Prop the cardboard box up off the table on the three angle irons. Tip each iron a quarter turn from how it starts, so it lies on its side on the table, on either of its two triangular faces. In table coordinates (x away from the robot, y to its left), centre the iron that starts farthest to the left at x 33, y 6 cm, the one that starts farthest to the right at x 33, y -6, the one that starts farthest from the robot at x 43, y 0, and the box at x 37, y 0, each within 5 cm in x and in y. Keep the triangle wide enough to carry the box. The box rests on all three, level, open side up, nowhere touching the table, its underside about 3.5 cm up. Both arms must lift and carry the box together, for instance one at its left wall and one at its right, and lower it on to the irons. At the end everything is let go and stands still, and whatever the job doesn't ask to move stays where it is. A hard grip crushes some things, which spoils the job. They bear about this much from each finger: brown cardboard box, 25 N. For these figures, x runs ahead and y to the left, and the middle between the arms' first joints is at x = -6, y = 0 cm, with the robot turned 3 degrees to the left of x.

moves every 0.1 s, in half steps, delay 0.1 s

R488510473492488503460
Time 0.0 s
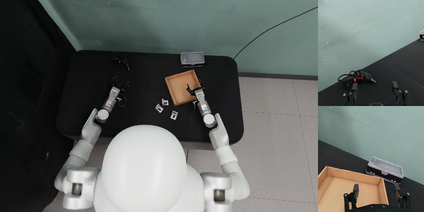C569 R548763385475508596592471526070e583738245 L437762392534509594588532465070e390736256

R473520448484476503460
R487516461490484501471
R486512459488484501490
R475518444482474502500
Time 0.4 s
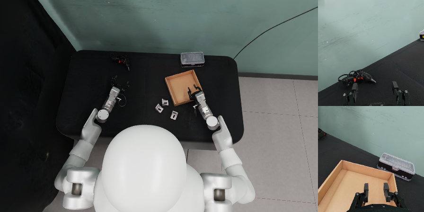C569 R543766376461516591588477542029e587735242 L437762392534509594588532465070e390736256

R487512461488482499500
R487512461488482499500
R475514446482472502500
R477516440480468498500
